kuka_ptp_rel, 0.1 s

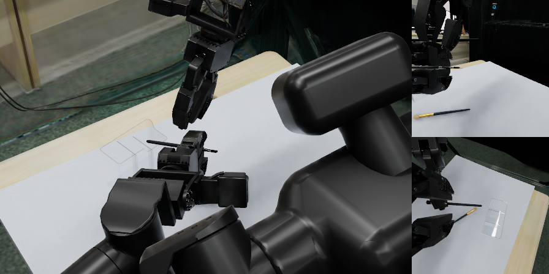R joints 59 -159 -60 -70 -163 68 -20, 451 -8 202, -6 38 -92, 45 -82 -36, 30. L joints -43 61 -69 -145 -28 31 -26, 411 -6 163, 58 -70 -42, -37 22 -90, 5. Camera -332 479 1009, 61 -41 -68, -56 -83 0

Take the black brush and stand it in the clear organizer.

R: PTP_REL {A1 -0.98, A2 1.15, A3 -0.13, A4 0.91, A5 0.33, A6 2.32, A7 0.52}
R: GRIP(30.5)
L: PTP_REL {A1 -0.72, A2 0.23, A3 2.17, A4 1.08, A5 4.49, A6 -1.31, A7 -0.80}
L: GRIP(0.0)
